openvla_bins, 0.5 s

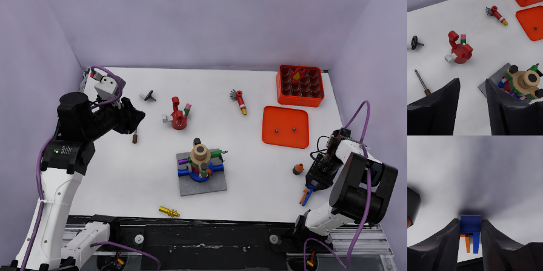R 393 179 998, 1 49 87, 81 51 -29, 22. L -187 -67 769, 52 -52 67, 85 36 -38, 30. Camera 965, 0 -51 -86

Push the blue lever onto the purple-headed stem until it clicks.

129 108 97 129 129 128 0 128 128 128 128 128 128 86
